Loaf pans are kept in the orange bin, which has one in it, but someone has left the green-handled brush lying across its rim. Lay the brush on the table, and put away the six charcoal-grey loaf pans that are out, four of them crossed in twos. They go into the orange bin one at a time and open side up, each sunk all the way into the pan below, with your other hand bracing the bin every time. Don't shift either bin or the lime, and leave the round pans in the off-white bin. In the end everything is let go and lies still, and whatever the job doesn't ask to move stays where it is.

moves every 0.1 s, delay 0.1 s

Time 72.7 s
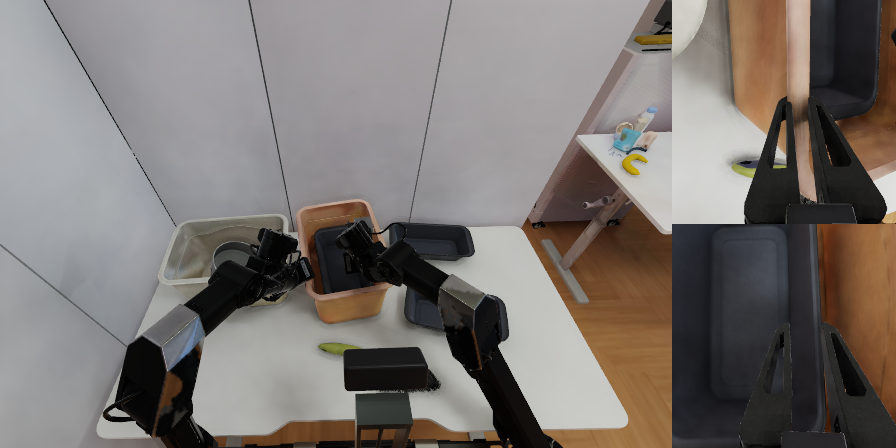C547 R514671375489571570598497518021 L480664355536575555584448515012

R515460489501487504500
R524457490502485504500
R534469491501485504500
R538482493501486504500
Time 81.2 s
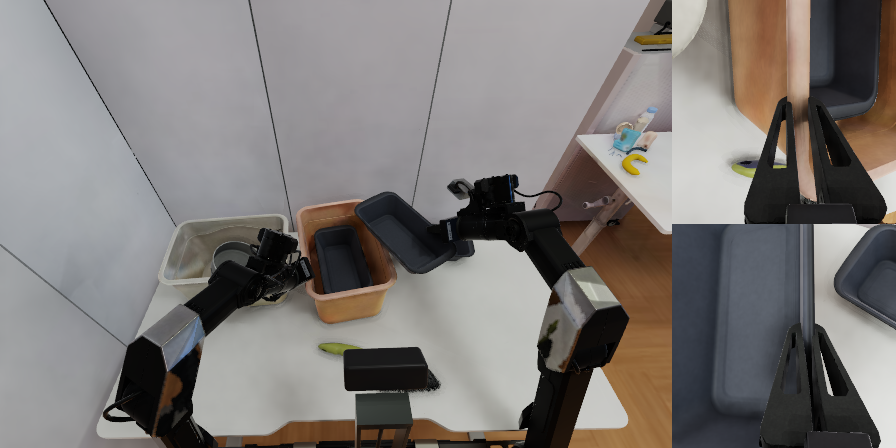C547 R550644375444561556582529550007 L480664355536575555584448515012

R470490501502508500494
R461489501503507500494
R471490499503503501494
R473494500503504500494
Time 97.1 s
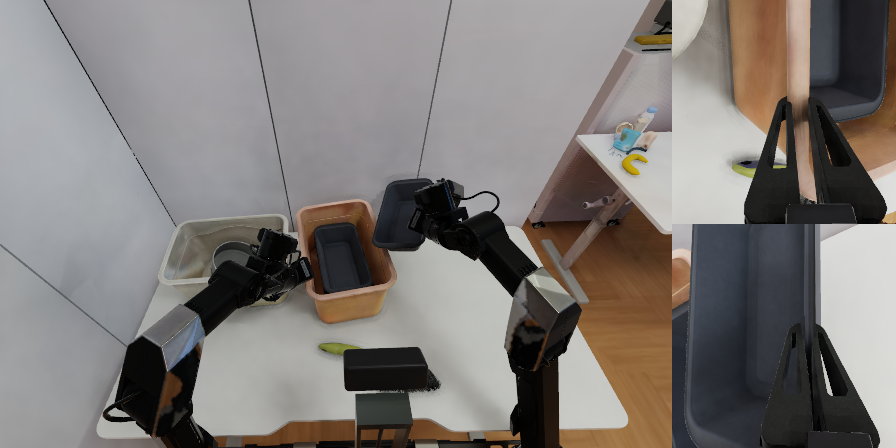C547 R548645380494564577592532480007 L480664355536575555584448515012

R458492487502485501494
R470491490503489501494
R469494491502489501494
R471496492502489500494
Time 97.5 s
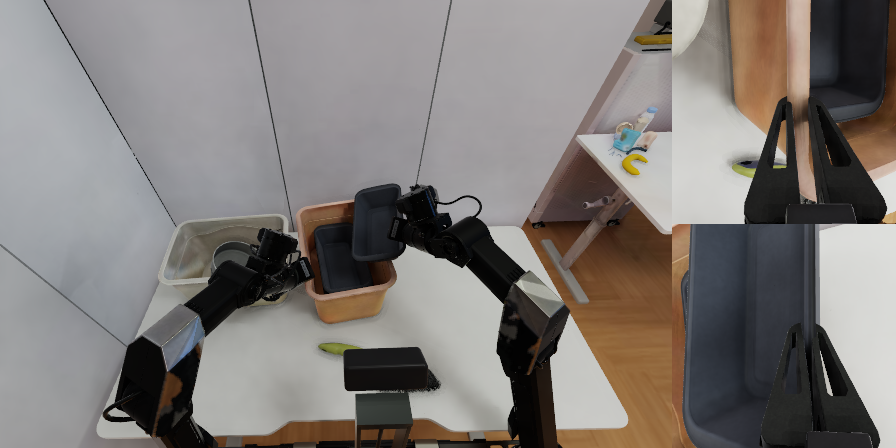C547 R535647376483565574596529496007 L480664355536575555584448515012

R473496493502490501494
R480493494502493502494
R486494497502495503494
R489495498501496502494
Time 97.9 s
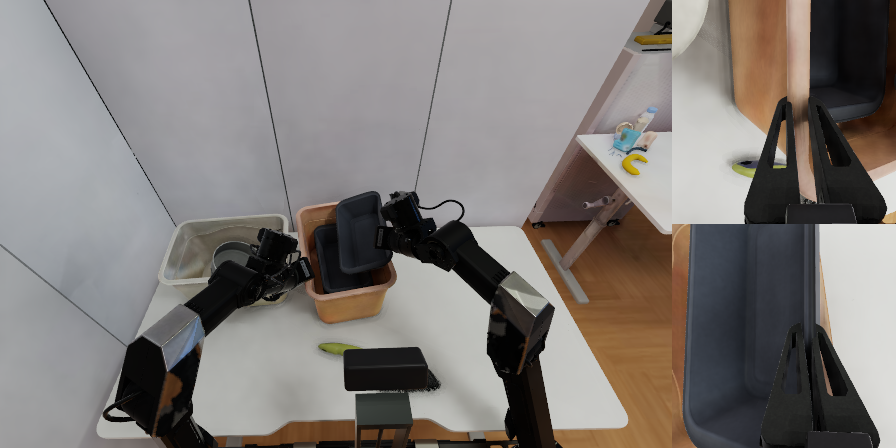C547 R527650374476567570596526507007 L480664355536575555584448515012

R491496498501498502494
R492496498501498502494
R493496497501498502494
R494496498501498502494
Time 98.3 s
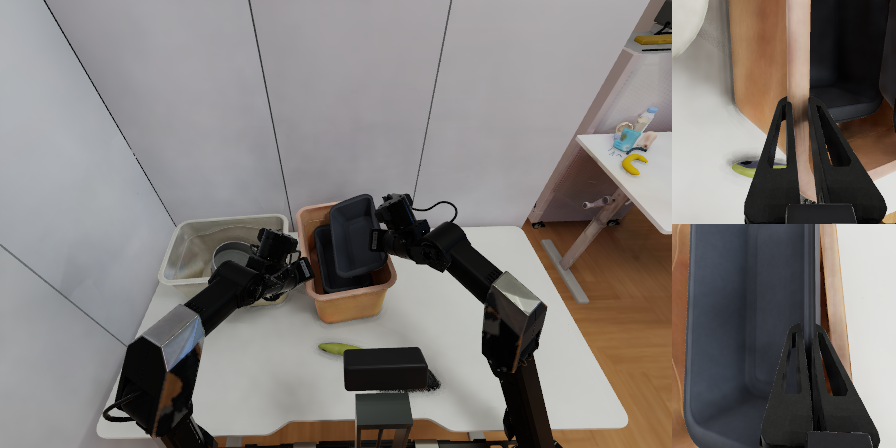C547 R524652374475568569596525510007 L480664355536575555584448515012

R494497498501498502494
R493496499501498502494
R494491498502499503494
R496488498503499504494
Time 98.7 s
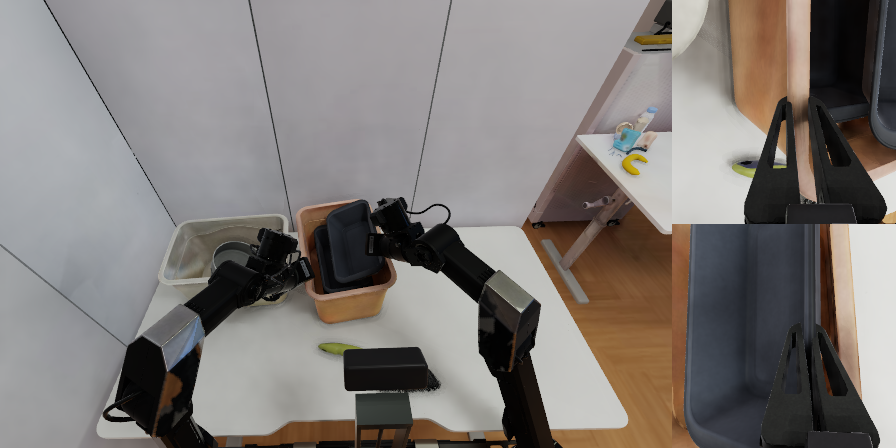C547 R522656374475570567597523512007 L480664355536575555584448515012

R499486498503500504494
R500485499503500504494
R500484499503500504494
R499484499503501504494
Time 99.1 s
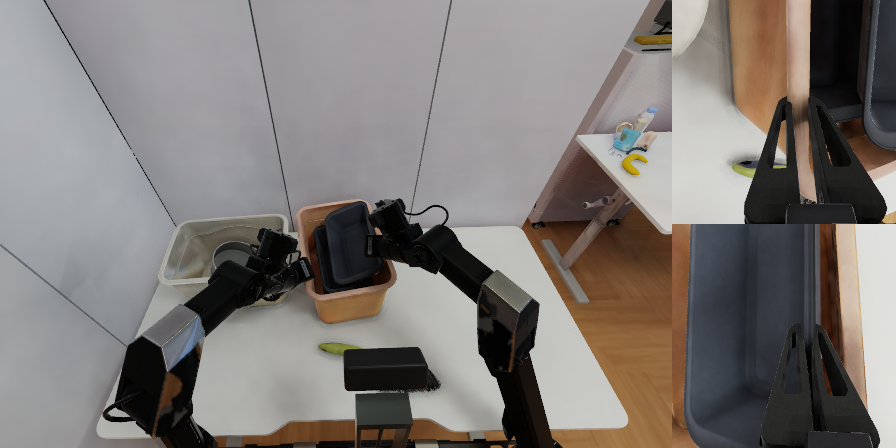C547 R522655374474570567596523513007 L480664355536575555584448515012

R500487499502501503494
R500494499
hold
hold
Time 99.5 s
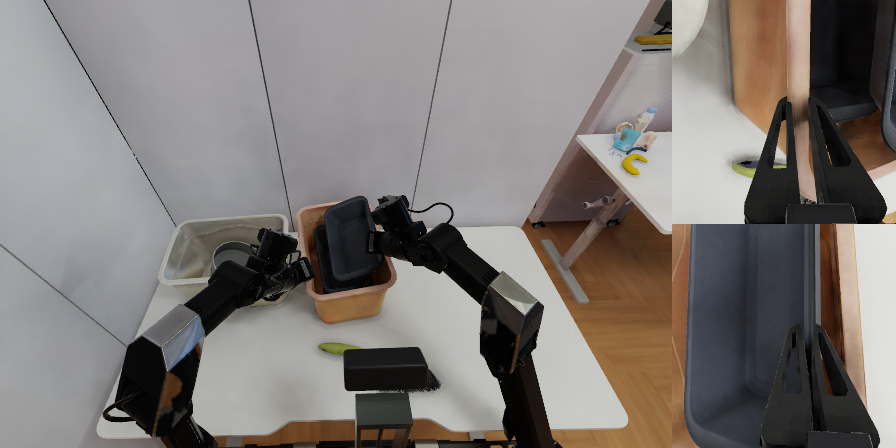C547 R522653373473568568596525513007 L480664355536575555584448515012

hold
hold
R492510502498500502494
R485519504495501503494
R487519503495500502494
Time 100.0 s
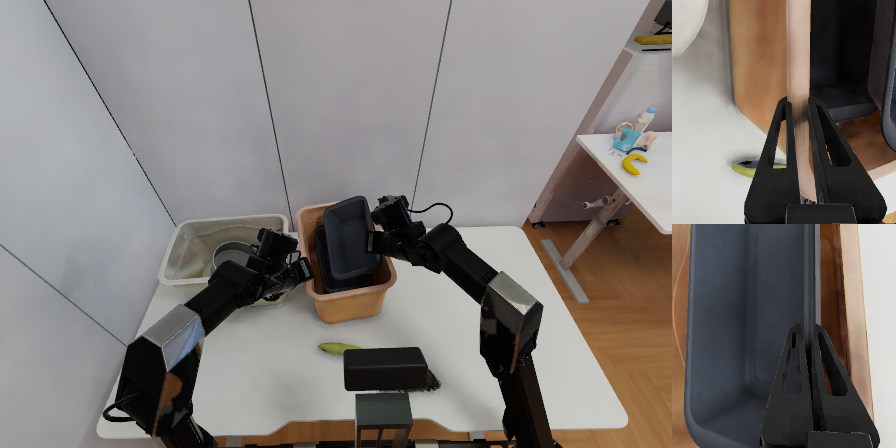C547 R520654374472568568595529511007 L480664355536575555584448515012

R489521503496498499494
R492517502498498499494
R492515502498498499494
R493515501498498498494
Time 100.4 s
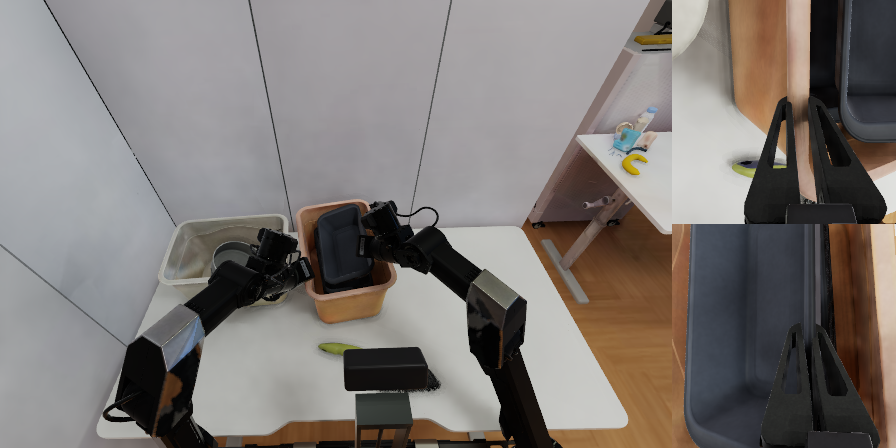C547 R516661375471571564595529511007 L480664355536575555584448515012

R494512501498498499494
R495509501
R497509501498499500494
R498510500497500501494
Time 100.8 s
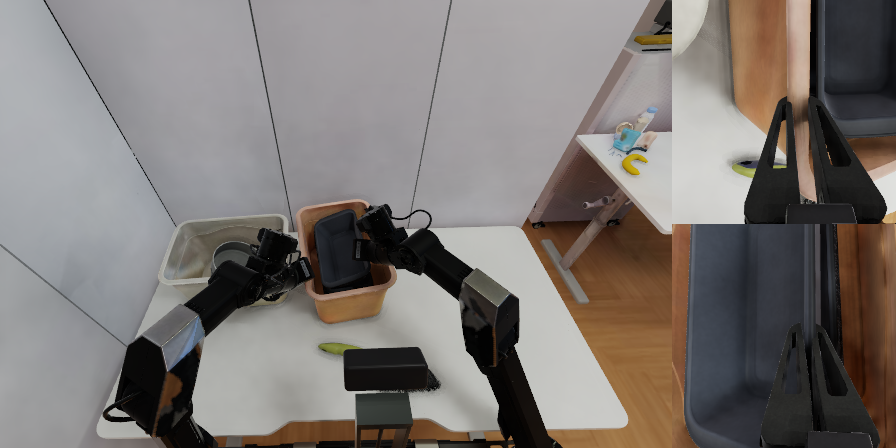C547 R514664375470572562595529512007 L480664355536575555584448515012

R500511500497501502494
R501510501497501503494
R502505500498500502515
R502503499499500500515
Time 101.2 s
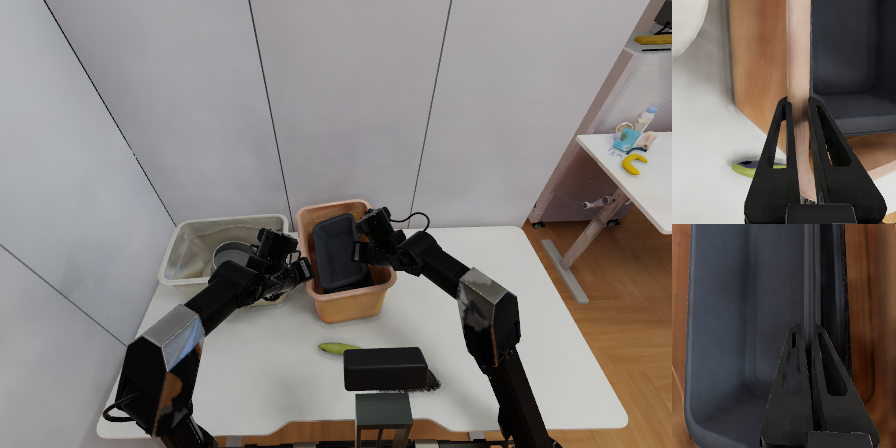C547 R514667375467573560594533511010 L480664355536575555584448515012

R501502499499500499511
R501504499
R501505500
R502506500
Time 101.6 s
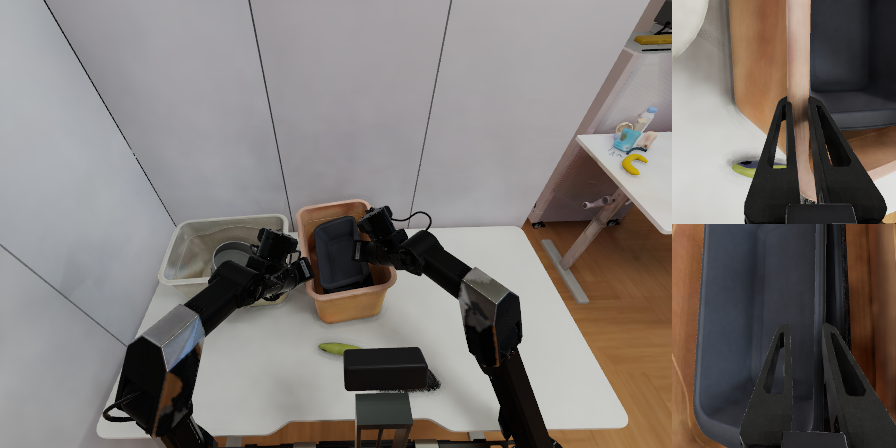C547 R514666375467572561594534511021 L480664355536575555584448515012

R501504500
R501504499
R501503499
R500501500
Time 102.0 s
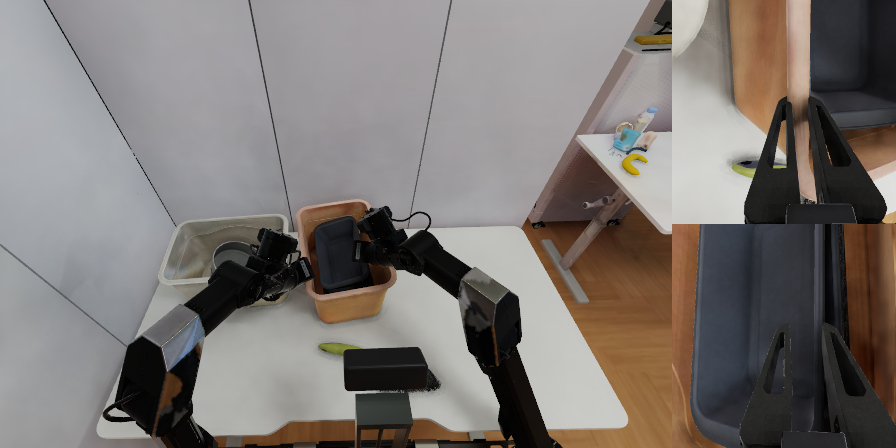C547 R514667375468573560594533511021 L480664355536575555584448515012

hold
hold
R500500500501500500521
R500500500500500500521
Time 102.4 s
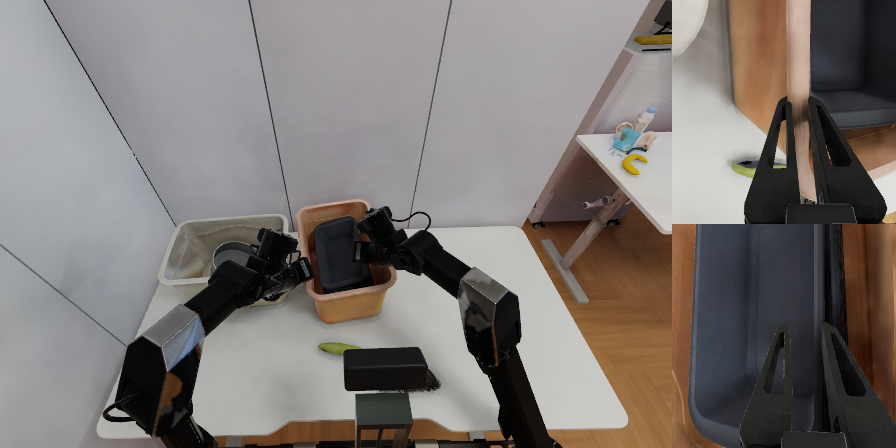C547 R514667375468573560594533511031 L480664355536575555584448515012

R500500500500500500511
hold
hold
hold
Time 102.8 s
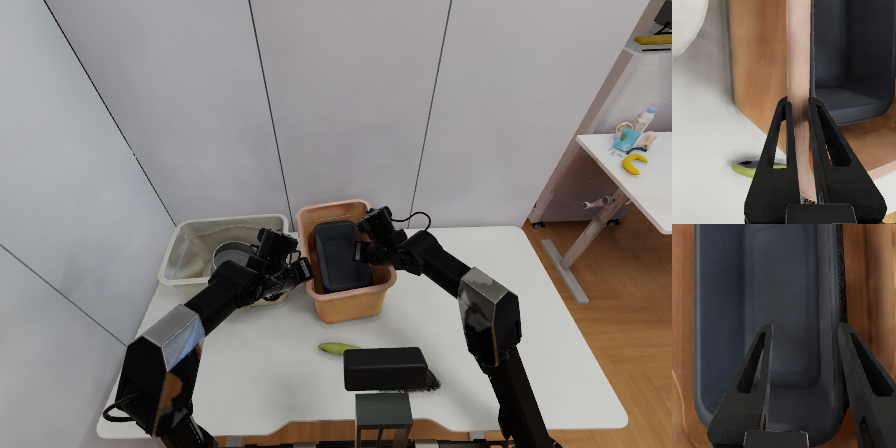C547 R514667375468573560594533511042 L480664355536575555584448515012

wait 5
R500488492500500501500 L500500499500500501530
R499476484499499503500 L500500499500500501530
R510464478499497504500 L496486493500500500522
R523459477498496505500 L490470486501500499505
R532469480498498504500 L488463480
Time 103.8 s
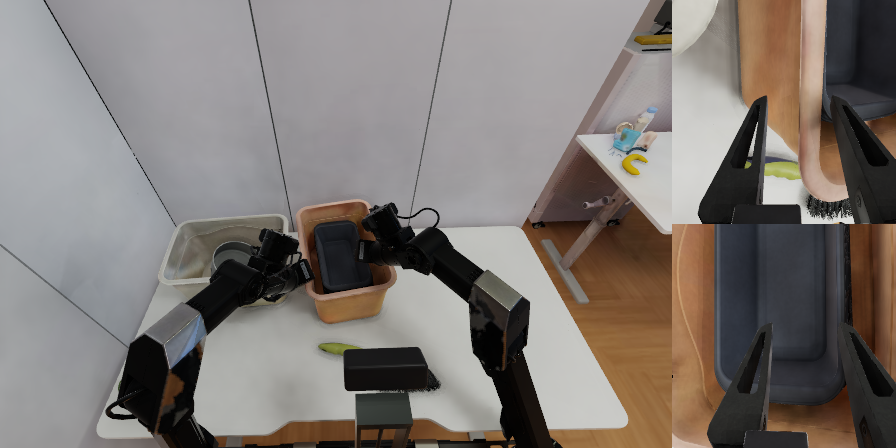C547 R517657367462574556592537513042 L478664353534578552586451517041

R535480487498499502500 L487462475503500498500
R534490486496499501500 L487465471503500499500
R533493484496499501500 L489466474503500498500
R531495483497499501500 L491469477503500498500
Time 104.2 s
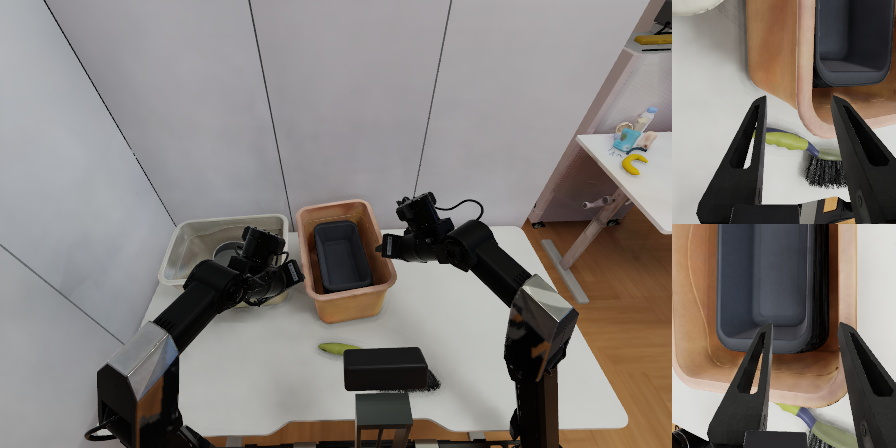C547 R530651362459575552590540514042 L474654344534578552586451517041

R527494484497499501500 L493473482503500498500
R520495488 L495479485503500499500
R516497490 L497486491
R512499490498499500500 L499491494
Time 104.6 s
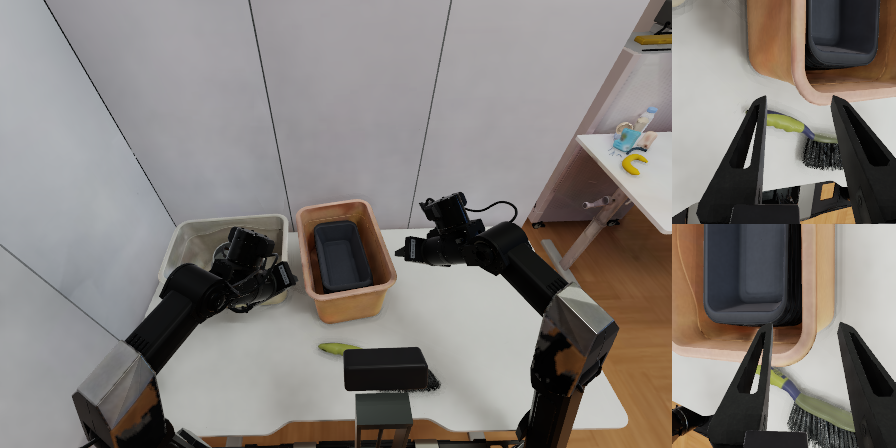C547 R538648357457575550590542514042 L472648339534577554585450516041

R510499491 L499494497
R509498493 L499494497
R508499494498500501500 L499494497
R507499494 L499495497
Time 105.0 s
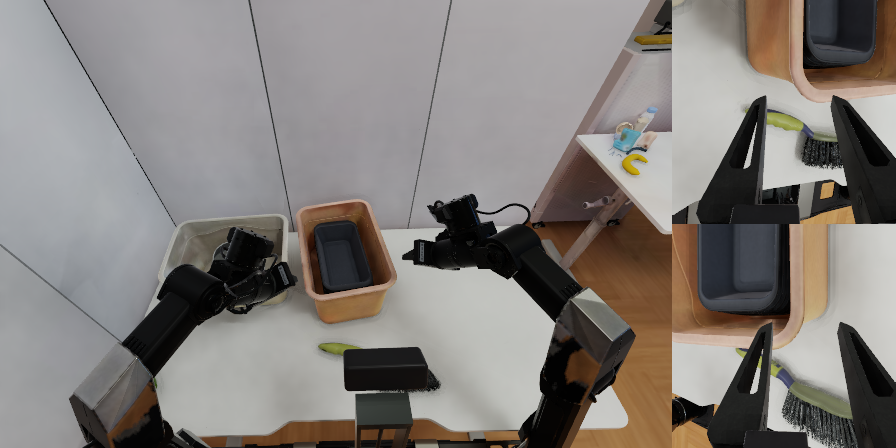C547 R541647354456575549589543514042 L472647339535577554585450516041

R507500495 L499496498
R507499494 L499497499
R505499496
R503500498
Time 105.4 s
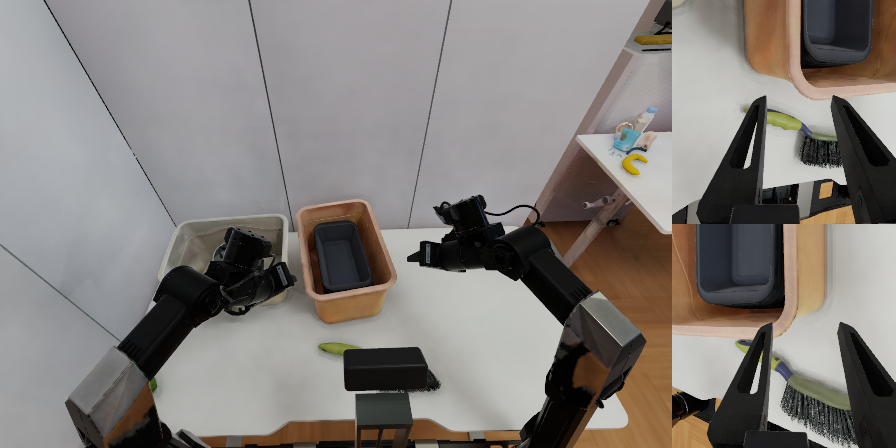C547 R543647353456576548589543513042 L472646338535576555585450516041

R501501499
hold
hold
hold
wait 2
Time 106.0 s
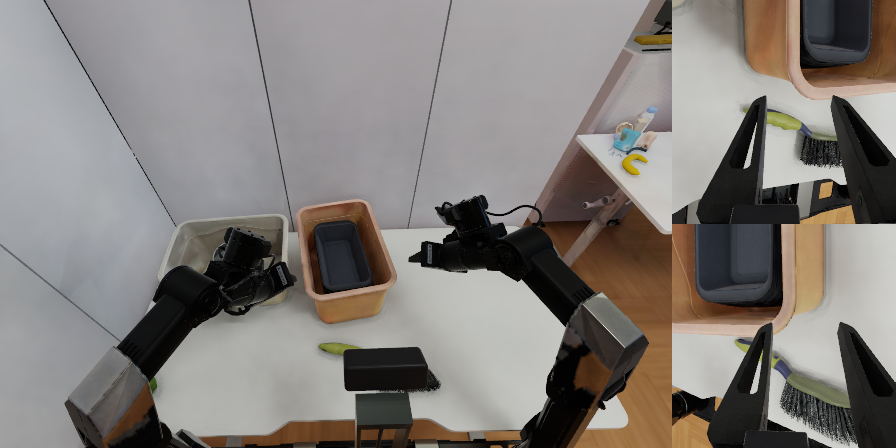C547 R544647353456576548589543513042 L472646338535576555585450516041

hold
hold
hold
hold
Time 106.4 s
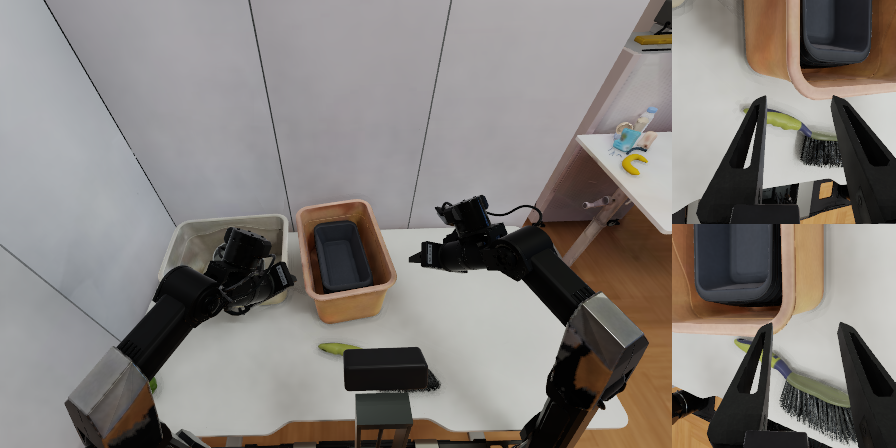C547 R544647352456576548589543513042 L472646338535576555585450516041

hold
hold
hold
hold
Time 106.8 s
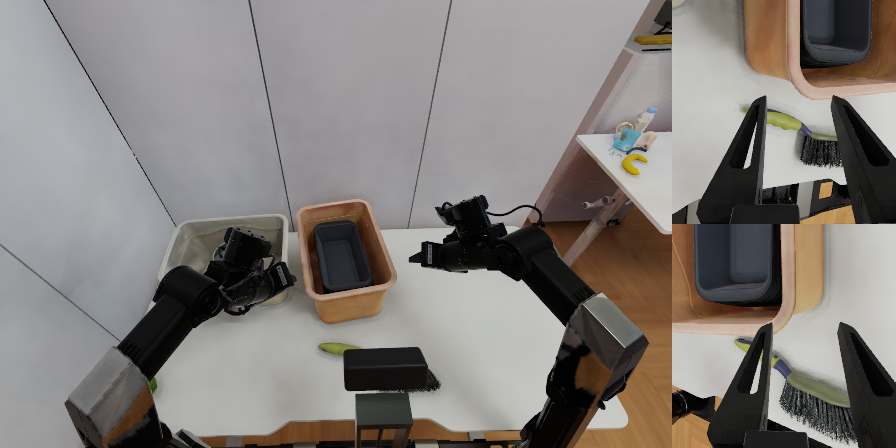C547 R544647352456576548589543513042 L472646338535576555585450516041

hold
hold
hold
hold
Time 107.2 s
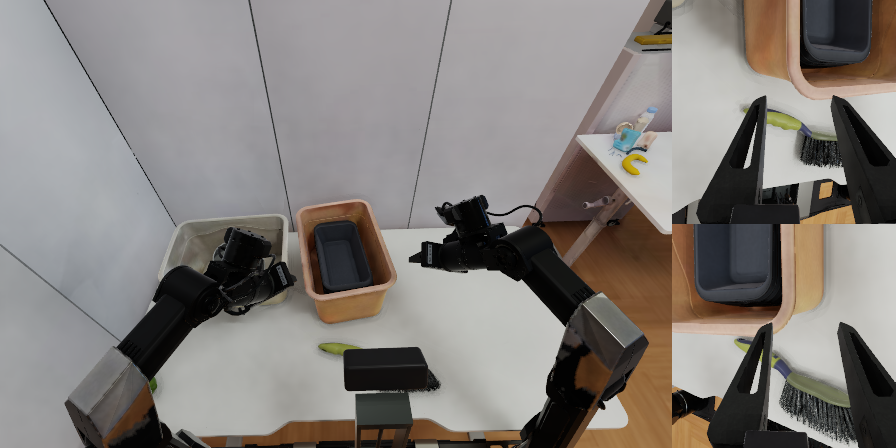C547 R544647352456576548589543513042 L472646338535576555585450516041

done
